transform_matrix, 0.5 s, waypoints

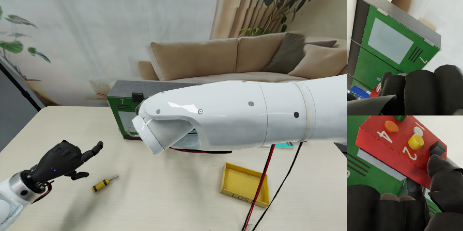R 496 65 236, 3 27 -96, -100 1 -2, 22, tips -5 -137 190, -3 -165 188, -20 -127 109, -5 -129 101, 11 -124 92. L 442 289 170, 66 -24 -71, 57 -45 68, 95, tips -65 75 187, -56 184 194, -34 122 110, -15 126 104, -3 128 97. Camera 161 -12 613, 71 1 -70, 0 -100 -1
right matrix: -0.004 -1.000 0.025 0.496 -0.962 0.010 0.275 0.065 -0.275 -0.023 -0.961 0.236; gripper: 0.022; thumb: -0.005 -0.137 0.190; index: -0.003 -0.165 0.188; middle: -0.020 -0.127 0.109; ring: -0.005 -0.129 0.101; little: 0.011 -0.124 0.092
left matrix: 0.482 0.574 0.661 0.442 0.861 -0.450 -0.237 0.289 0.161 0.684 -0.712 0.170; gripper: 0.095; thumb: -0.065 0.075 0.187; index: -0.056 0.184 0.194; middle: -0.034 0.122 0.110; ring: -0.015 0.126 0.104; little: -0.003 0.128 0.097

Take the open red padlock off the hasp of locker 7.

right matrix: -0.054 -0.986 -0.158 0.458 -0.947 0.000 0.323 0.069 -0.318 0.167 -0.933 0.202; gripper: 0.000; index: -0.004 -0.166 0.188
left matrix: 0.511 0.616 0.599 0.437 0.857 -0.414 -0.306 0.274 0.060 0.670 -0.740 0.171
